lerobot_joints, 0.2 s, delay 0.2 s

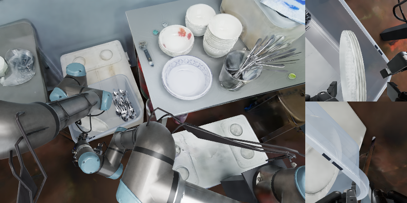R joints 141 -5 68 -192 -104 -9, 474 300 -273, 57 32 -75, -73 62 -29, 25. L joints 59 -31 87 -123 -87 -84, 565 226 -213, -31 25 -92, -72 57 40, 88. Camera 148 -4 756, 37 -13 -92, -32 -95 0
{"right_j1.pos": 141.1, "right_j2.pos": -4.6, "right_j3.pos": 67.6, "right_j4.pos": -191.9, "right_j5.pos": -104.5, "right_j6.pos": -9.3, "right_grip.pos": 29, "left_j1.pos": 58.5, "left_j2.pos": -30.6, "left_j3.pos": 86.6, "left_j4.pos": -122.8, "left_j5.pos": -87.3, "left_j6.pos": -83.8, "left_grip.pos": 100}

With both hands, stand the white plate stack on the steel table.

{"right_j1.pos": 141.1, "right_j2.pos": -4.6, "right_j3.pos": 67.6, "right_j4.pos": -191.9, "right_j5.pos": -104.5, "right_j6.pos": -9.3, "right_grip.pos": 1, "left_j1.pos": 58.4, "left_j2.pos": -29.9, "left_j3.pos": 84.5, "left_j4.pos": -119.4, "left_j5.pos": -88.4, "left_j6.pos": -86.6, "left_grip.pos": 21}
